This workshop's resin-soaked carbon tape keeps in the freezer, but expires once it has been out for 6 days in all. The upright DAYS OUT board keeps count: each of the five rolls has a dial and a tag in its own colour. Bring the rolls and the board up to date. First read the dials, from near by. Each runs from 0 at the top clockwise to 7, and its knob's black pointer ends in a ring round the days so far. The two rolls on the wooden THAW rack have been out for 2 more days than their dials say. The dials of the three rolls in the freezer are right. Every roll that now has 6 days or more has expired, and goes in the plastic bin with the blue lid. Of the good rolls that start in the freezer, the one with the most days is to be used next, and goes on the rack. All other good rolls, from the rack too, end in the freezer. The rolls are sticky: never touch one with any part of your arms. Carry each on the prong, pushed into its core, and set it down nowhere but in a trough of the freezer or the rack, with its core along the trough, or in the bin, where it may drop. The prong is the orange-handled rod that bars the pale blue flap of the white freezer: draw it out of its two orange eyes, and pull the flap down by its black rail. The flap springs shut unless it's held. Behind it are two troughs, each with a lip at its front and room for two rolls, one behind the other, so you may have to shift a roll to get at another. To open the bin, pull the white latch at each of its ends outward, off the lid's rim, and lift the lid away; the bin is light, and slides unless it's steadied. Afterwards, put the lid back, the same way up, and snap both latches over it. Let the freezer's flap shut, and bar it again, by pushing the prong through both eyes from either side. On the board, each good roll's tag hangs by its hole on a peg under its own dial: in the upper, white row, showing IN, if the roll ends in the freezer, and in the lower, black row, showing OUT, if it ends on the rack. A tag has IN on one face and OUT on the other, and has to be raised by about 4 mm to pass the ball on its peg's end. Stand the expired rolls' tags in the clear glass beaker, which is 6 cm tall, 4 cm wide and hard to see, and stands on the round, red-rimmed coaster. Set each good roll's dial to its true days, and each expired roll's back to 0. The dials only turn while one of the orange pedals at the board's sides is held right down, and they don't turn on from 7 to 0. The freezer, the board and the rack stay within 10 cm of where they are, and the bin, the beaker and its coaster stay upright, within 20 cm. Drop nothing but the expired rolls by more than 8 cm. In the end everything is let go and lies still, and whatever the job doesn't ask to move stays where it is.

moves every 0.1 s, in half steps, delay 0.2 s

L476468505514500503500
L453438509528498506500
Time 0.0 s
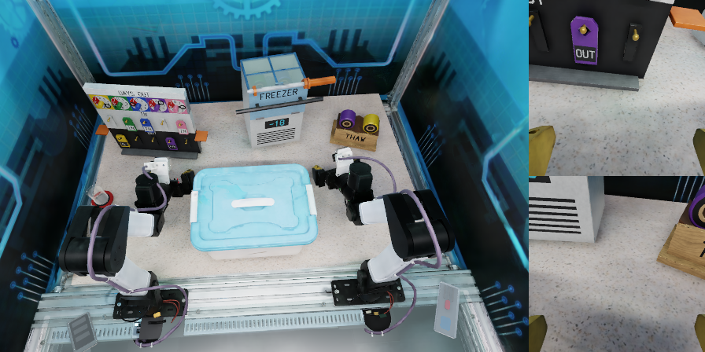C559 R558721397476537590596495527093 L431722389513538592599485492093

L431404514542498508460
L429374516555502511460
L435354518563506514471
L439346518567510516491
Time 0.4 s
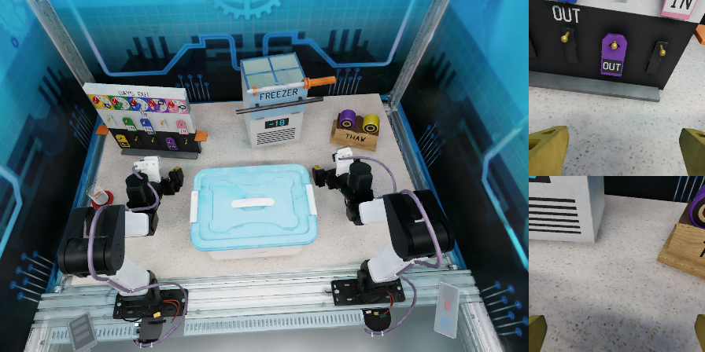C559 R558721397476537590596495527093 L420716391506530595599487497054

L443340519569510518495
L441336521569510520500
L467372516553510517500
L492410508537512512500
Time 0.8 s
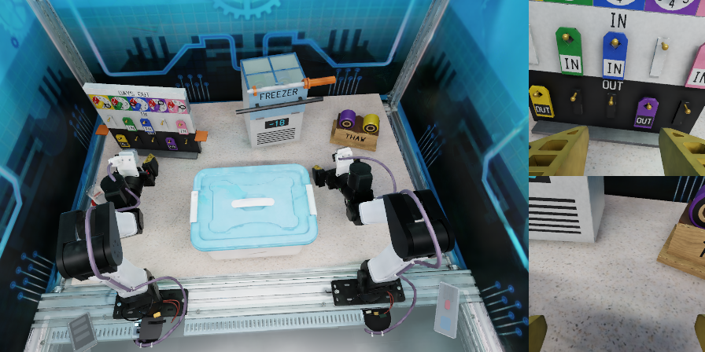C559 R558721397476537590596495527093 L407699393503504600600493497046

L512444503523512509500
L512460503516510507500
L506466502514506505500
L504468502512506505500
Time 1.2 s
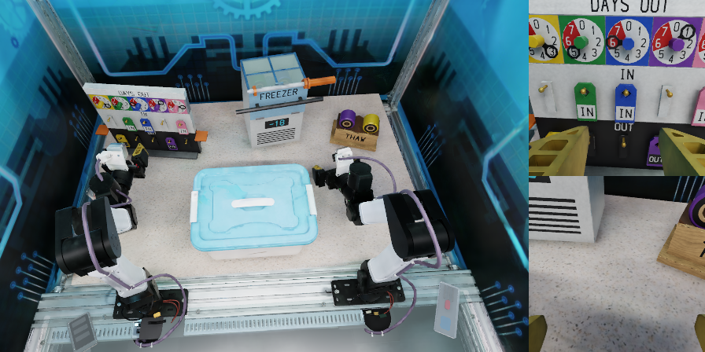C559 R558721397476537590596495527093 L405692394506493600600498494046

L502472502510504503500
L500484502506502502500
L500494500
hold
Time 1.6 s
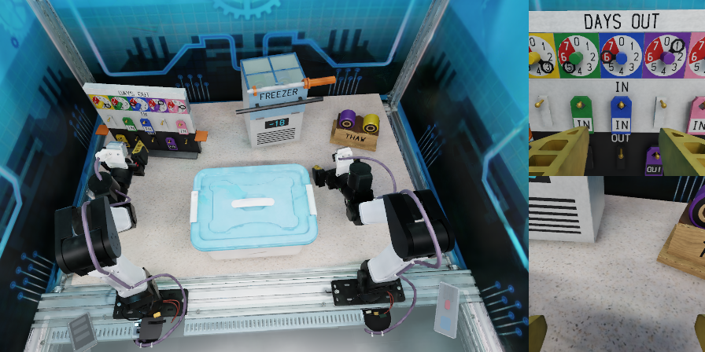C559 R558721397476537590596495527093 L406688395509488599600500491046

hold
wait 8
R504472492490498497500 L519498489492506506500
R509444484480498497500 L539494478485514511500
R509416482476496495500 L556492469481520517500
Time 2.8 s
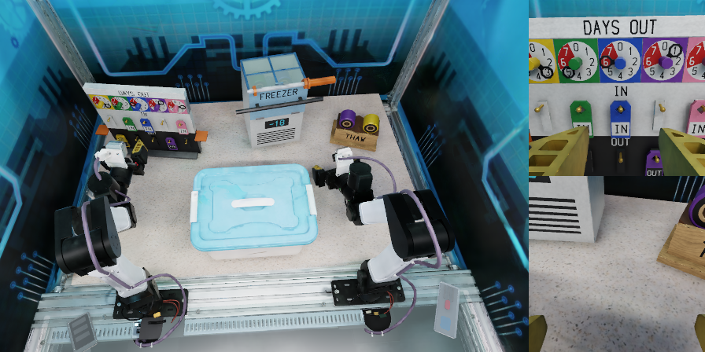C559 R558722397477539589596496527093 L406688395509488599600500491045

R509394486476494495500 L568494464479526521500
R511416475464494494500 L572516464473528520500
R510438461454492491500 L578528464467528520500
R509442450450492491500 L582528463465530522500
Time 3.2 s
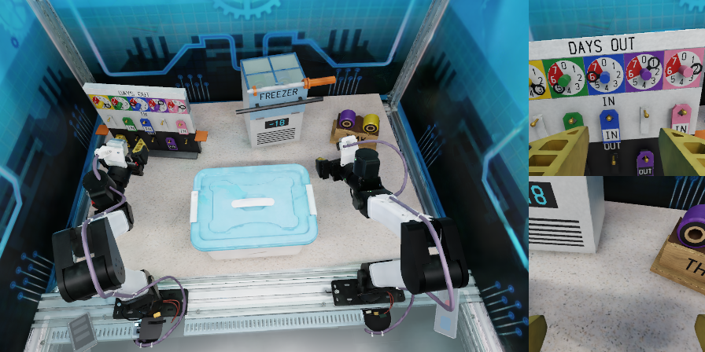C559 R559705396477546586596496528093 L412681390517493598598508483045

R505434444452492491500 L582522461467530524500
R505434442456494493500 L574516464469530524500
R496438428454496493460 L579518459467532524500
R487446415450500493460 L585518453464534526500
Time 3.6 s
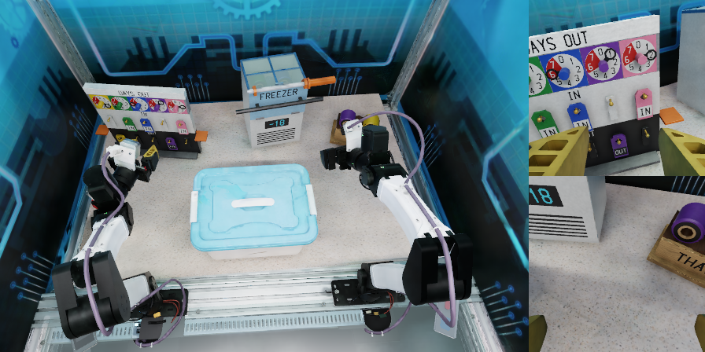C559 R561694393478563575595498530093 L423680385529506595594516470045

R486464423456500493476 L575520456469528522500
R477486417454506493500 L573520452469528522500
R473506410452514491500 L573522450467528524500
R471504416456516491500 L567516452471526522500
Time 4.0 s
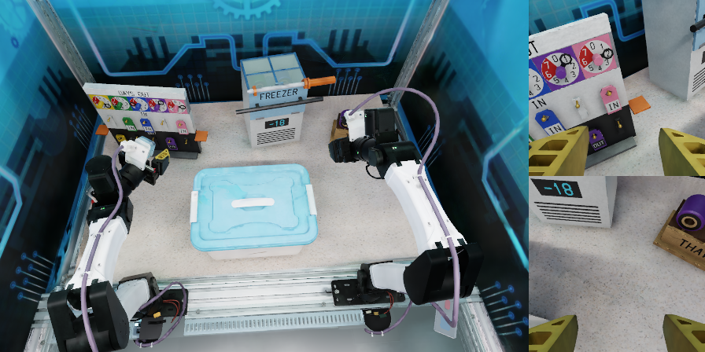C559 R558684385478575563595501532051 L433679380540521589587521456045

R471500416462520492500 L563512450475526525500
R473502418465526490500 L555516451475522525500
R469504414465528490500 L557516449472522526500
R467504414467530490500 L559514449472522526492
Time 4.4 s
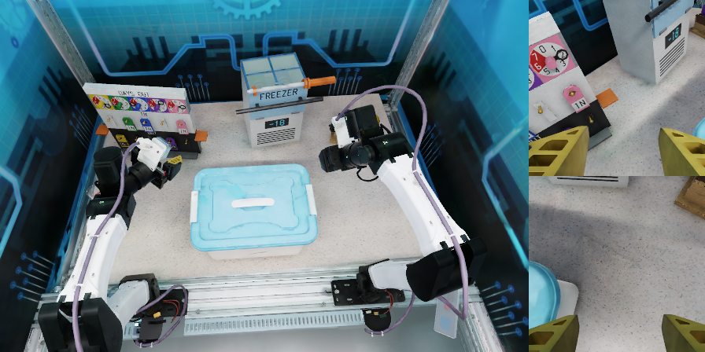C559 R549685373483586547596503529051 L444678375550534580578523442045

R471504414467532490500 L557518449472522528492
R475502416469532488500 L553526453472522528495
R477504421471530488500 L557536451468524532500
R477506421471530488500 L563536446466528534500
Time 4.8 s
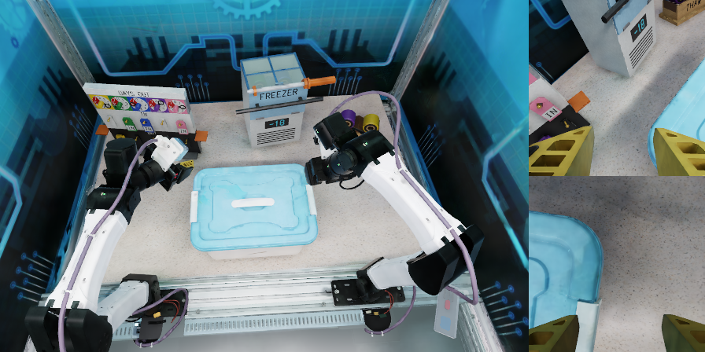C559 R540687360489594533597504522051 L454676370555546569567524430038

R493504442479526489500 L545532455472520528500
R504514462486522491500 L545532453472520528500
R513524475492518492500 L549534449470524532500
R515522483494514492500 L541528456476520527500
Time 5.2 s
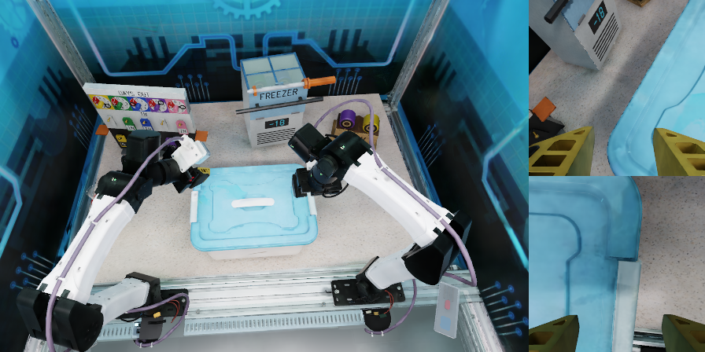C559 R534689352494597523599503513051 L464678365557560555555522419038

R515514485496508492500 L545526451476524529500
R512500493500506496500 L545530447474524533500
R512498493500504496500 L537522456478520529500
R512498493500504496500 L543526450476524531500
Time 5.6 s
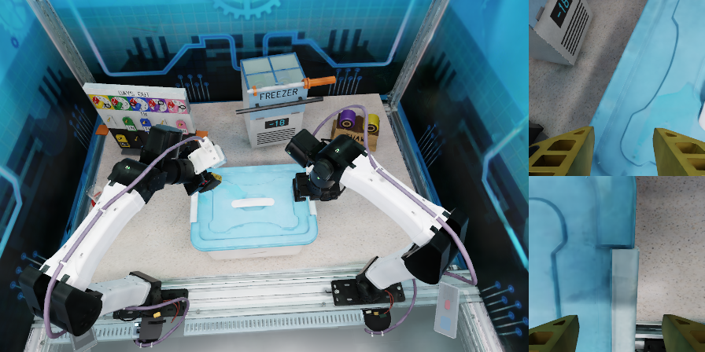C559 R534692350496598521600502510051 L474679361556572541542518411038

R512498493500504496500 L543528444472526532500
R512498493 L531522456478522529500
R510498495 L537526446474526529500
R508496496 L529526444474524531500
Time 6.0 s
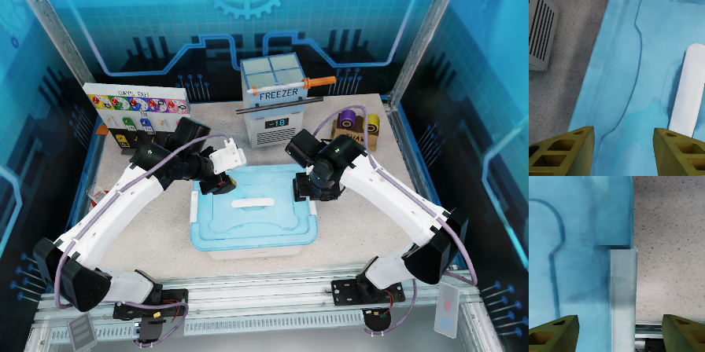C559 R535692350497598521600501508051 L486681357553580527528513405038

R506496494 L527522451478522529500
R506496494 L525526447478522529500
R504498494 L513524451480520527500
R504500496 L511520457481518525500
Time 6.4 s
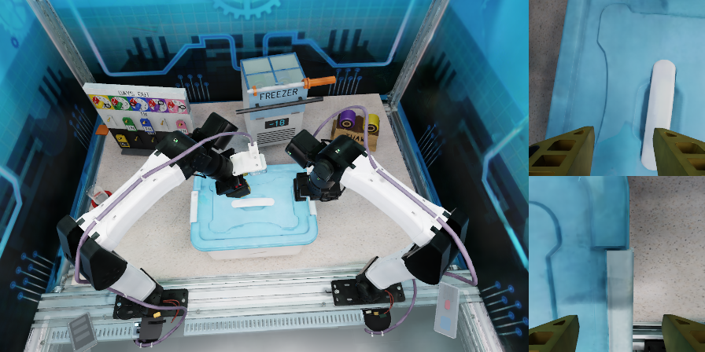C559 R535692350498598522600501508051 L493682353548587515518507402038

L502520460485516521500
L492526463487512519500
L486528467489510515500
L488530471491510516500
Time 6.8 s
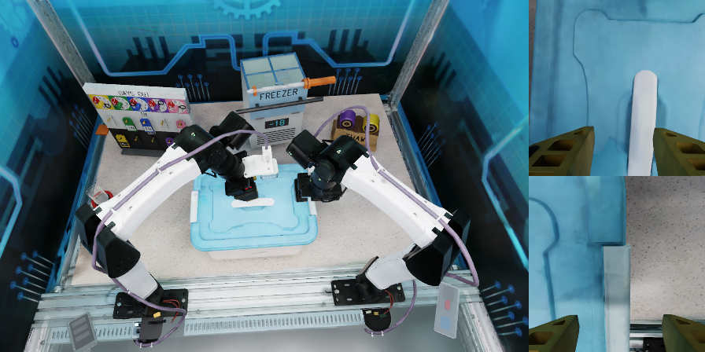C559 R536692350498598521600500508051 L497684351543590508512502401038

L488536471491510514500
L490542471491510516500
L490544473491508516500
L491538475491508514500
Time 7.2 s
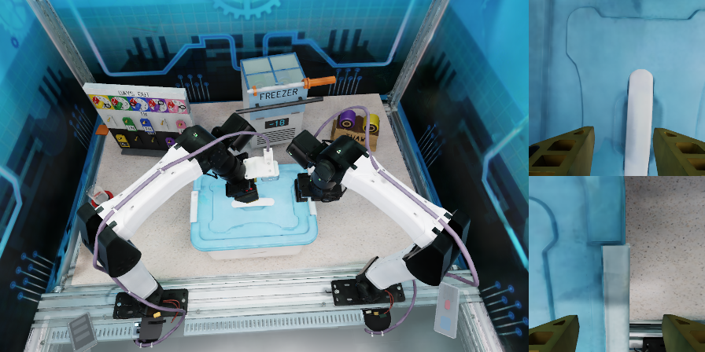C559 R536692350498598521600500508051 L497685350542590506511502401038

L491532479493508512500
L491528481493508510500
L491528481493508510500
L493526482495508510500
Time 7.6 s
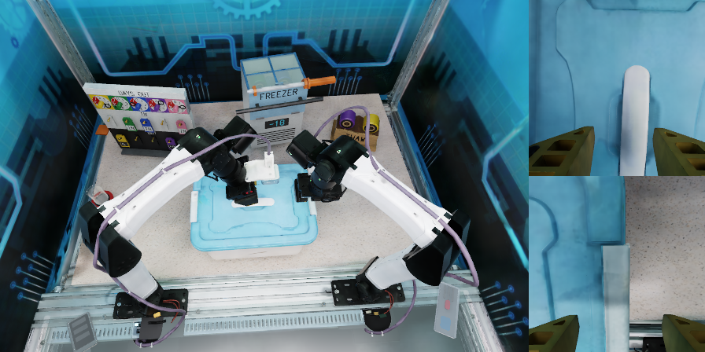C559 R536692350498598521600500508051 L497686349541591505511501401038

L493526482495506510500
L493520484496506508500
L495512488498504506500
L494506494
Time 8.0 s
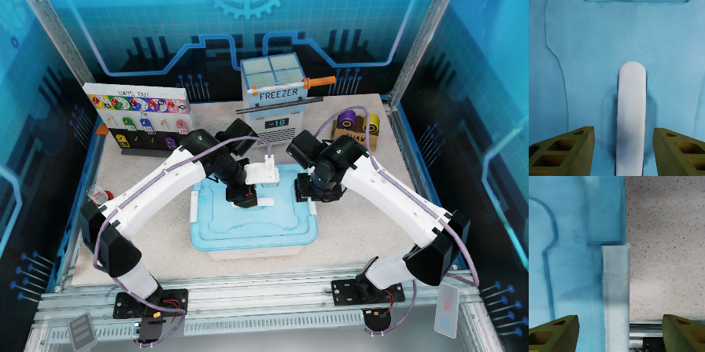C559 R536692350498598521600500508051 L497689348539592503509500400038

L494506494
L494504496
L494504496
L496500496
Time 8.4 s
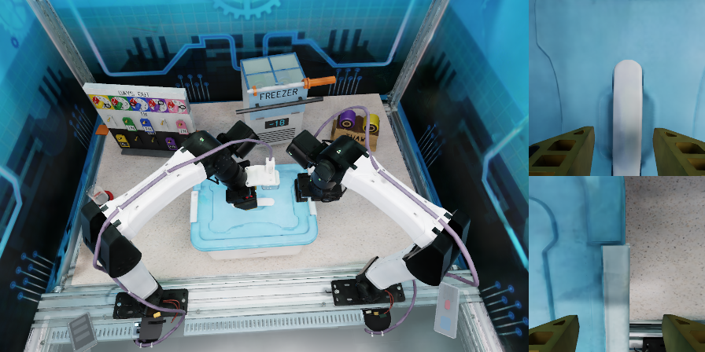C559 R536692350498598521600500508051 L496689348538592503507500400038

L496500496
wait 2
R500508500 L498510498
R500516500 L498522496
R500522502 L500530496
R498520506 L504524500
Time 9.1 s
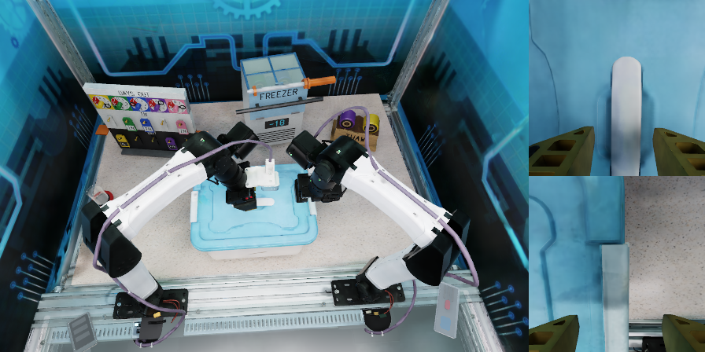C559 R537693349500598520600499508051 L495692346536593500508498400038

R493516510506500504500 L512506509506500492500
R489516513508500506500 L512504509504500494500
R489516513506500504500 L512504509
R491514514 L510504509
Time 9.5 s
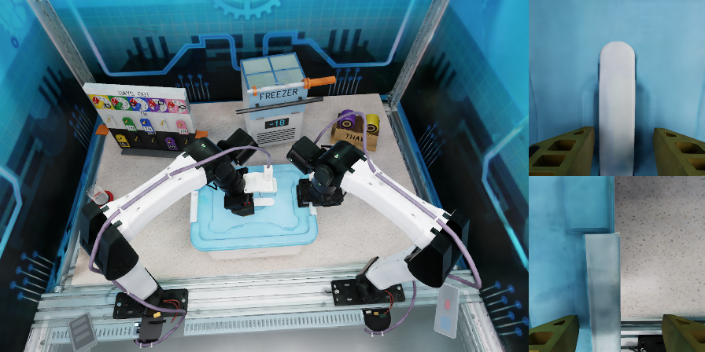C559 R538696348500598519600498508051 L494695345536593500507497400038

R491514514 L512504509
R489514513 L512504509
R491514514 L510504507502500496472
R491514514 L508504506502500498473
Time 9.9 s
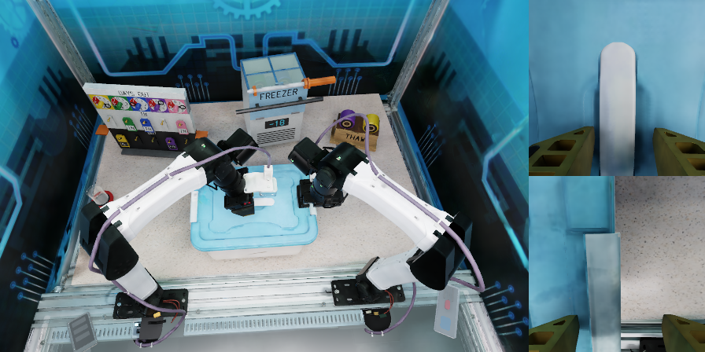C559 R538696348499598520600499508051 L495695346536593501507498400038

R489514513 L504504500498500498486
R491514512 L504504498498500498487
R493514512 L504504498498500498487
R493514510 L504504498498500498487
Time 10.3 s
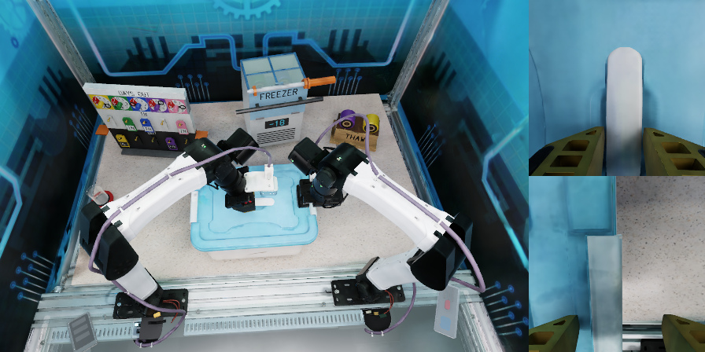C559 R537696348499598521600500508050 L495695347537593502508500400024

R503512510 L504504498
R511510511 L504504498
R521510511 L504504498
R529510512 L504504498
R537508510500500494500 L504504498
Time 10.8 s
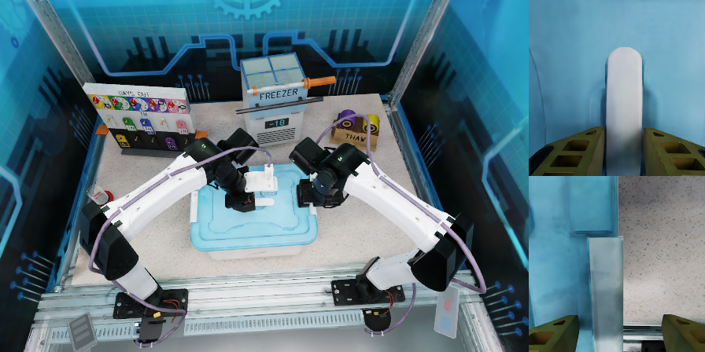C559 R537696348496598521600502508050 L495695347537593502508500400024

R544508507499500490500 L504504498
R546508503499500490500 L504504498
R548506501499500488500 L504504498
R544506499499500488500 L502504498
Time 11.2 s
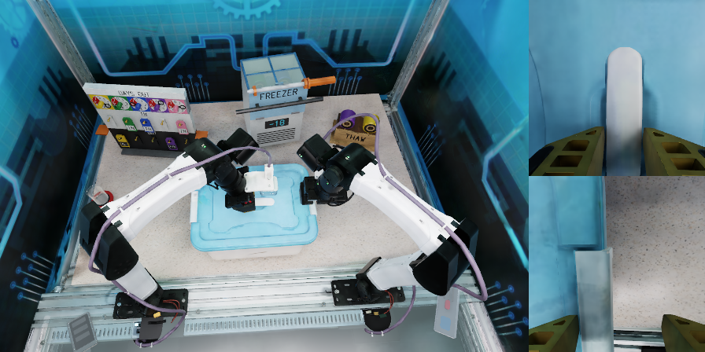C559 R539697350493597522600505508050 L495695347537593502508500400024

R540506496497502486500 L500504496
R534490494497502484500 L500504496
R532476494497502484500 L498504496
R532470494497502484500 L498504496
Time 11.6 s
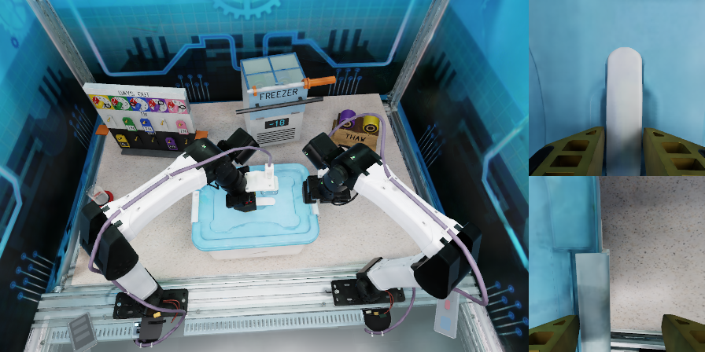C559 R541697351492597522599506509050 L496695347538593503508500400024

R526464494497502486500 L498504496
R518460493499502490500 L498504496
R510462495500502492500 L498504496
R502464496 L498504496
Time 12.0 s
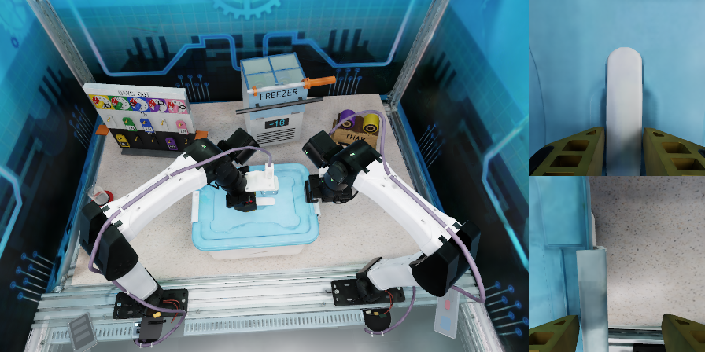C559 R543694351497598521600502508050 L496695347538592503508500400024

R498466496 L498504496
R494466496 L498504496
R494468494 L498504496
R498474494 L498504496
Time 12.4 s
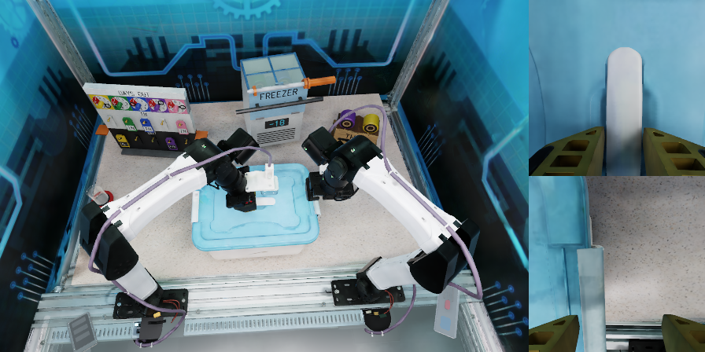C559 R543692351498598521600500509050 L496695347538592503508500400024

R502478496 L498504496
R502480496 L498504496
R502480498 L498504496
R500478498 L498504496
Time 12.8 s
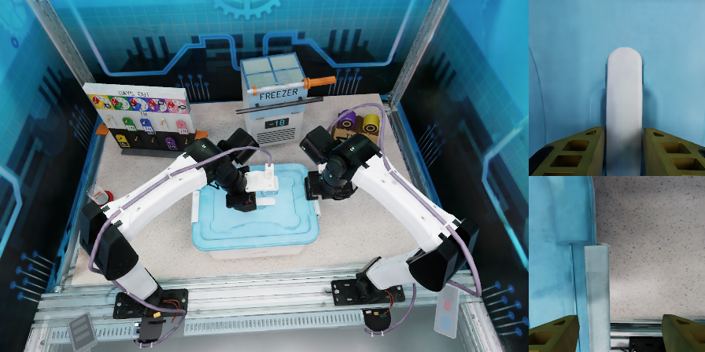C559 R542691351499598521600499509050 L496695347538592503508500400024

R500482498 L498504496
R502492496 L498504496
R502498496 L498504496
L498504496
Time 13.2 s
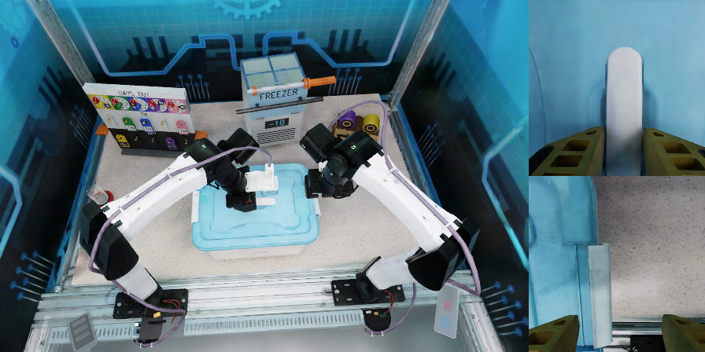C559 R542688350499598522600499507050 L496695347538592503508500400024

L498504496
L498504496
L498504496
L498504496
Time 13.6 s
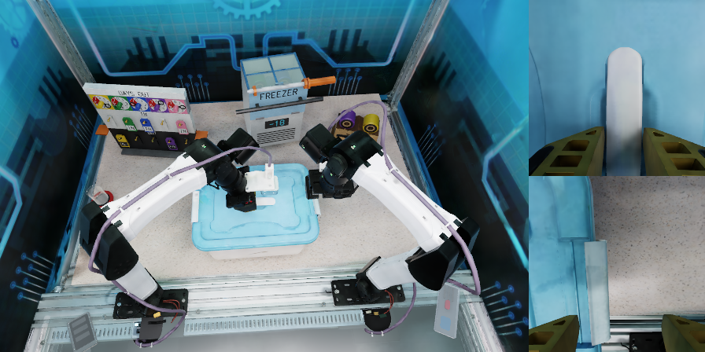C559 R543688350500598521600499507050 L496695347538592503508500400024

R488506501 L498504496
R480510501 L498504496
R476514501 L498504496
R482510505 L498504496
R486510505 L498504496
R484512507 L498504496
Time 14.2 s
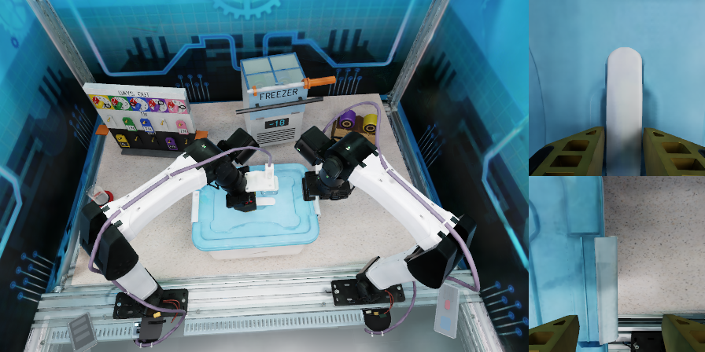C559 R540689349500598520600498508050 L496695347538592503508500400024

R480512507 L498504496
R478514507 L498504496
R477514509 L498504496
R481512511504502506500 L498504496
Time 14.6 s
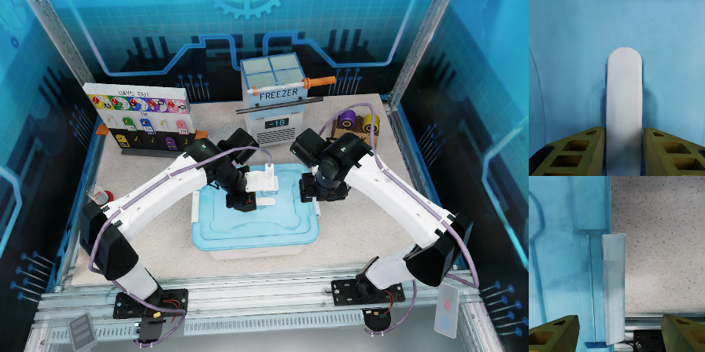C559 R538690348502598519600497508050 L496695347538592503508500400024

R487510511504502506500 L498504496
R489508509 L498504496
R491510510 L498504496
R494510508 L498504496
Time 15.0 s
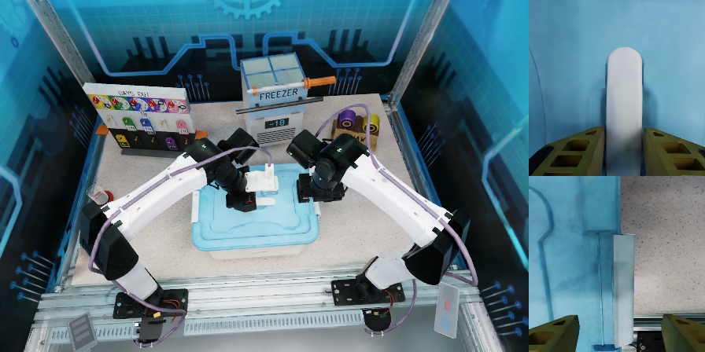C559 R537691349501598520600498508050 L496695347538592503508500400024

R492510508 L498504496
R494510506 L498504496
R496506504 L498504496
L498504496
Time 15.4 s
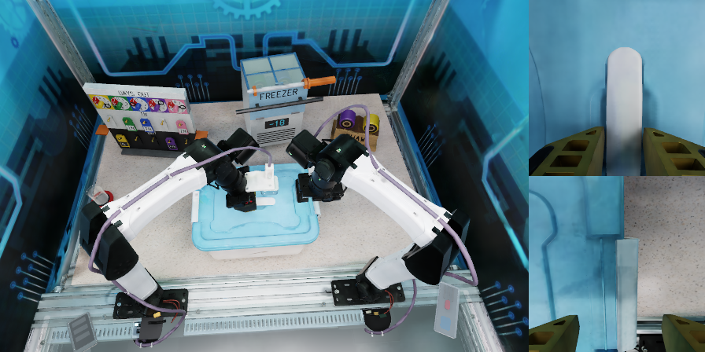C559 R536692349500598521600498508050 L496695347538592503508500400024

L498504496
L498504496
L498504496
L498504496
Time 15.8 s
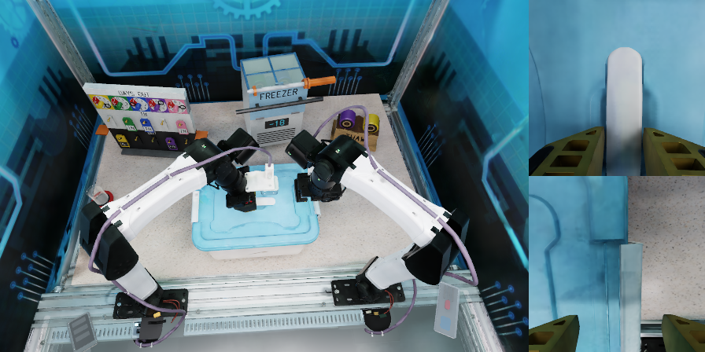C559 R536692350499598521600499508050 L496695347538592503508500400024

L498504496
L498504496
L498504496
R502508498 L498504496
R504516498 L498504496
R502522498 L498504496
R502520500 L498504496
R500516504 L498504496
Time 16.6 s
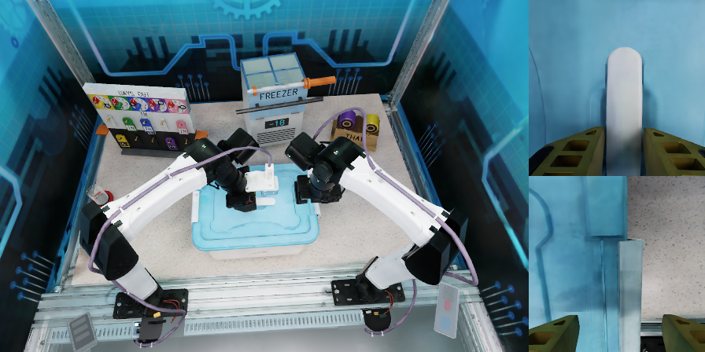C559 R536695349501598519600498508050 L496695347538592503508500400024

R500516504506498504500 L498504496
R500516504 L498504496
R500516504 L498504496
R500514504 L498504496
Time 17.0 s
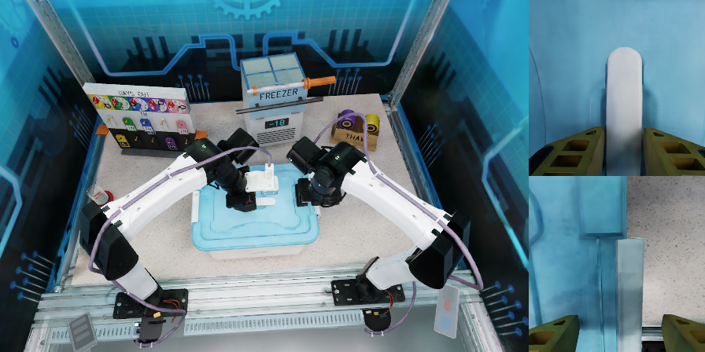C559 R537696349498598522600500508050 L496695347538592503508500400024

R500514504 L498504496
R500516504 L498504496
R500516504 L498504496
R510514505 L498504496
R518512505 L498504496
R528510506 L498504496
R536510506498498494500 L498504496
R544508505499498490500 L498504496
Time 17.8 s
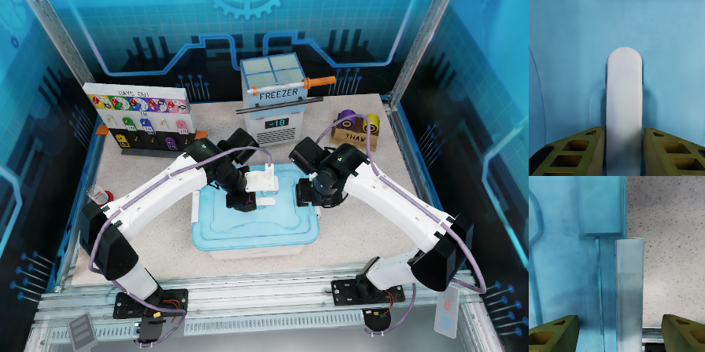C559 R537697349495598521600503507050 L496695347538592503508500400024

R546508503499496488500 L498504496
R550508501499494488500 L498504496
R552506499499494488500 L498504496
R542506496499494488500 L498504496
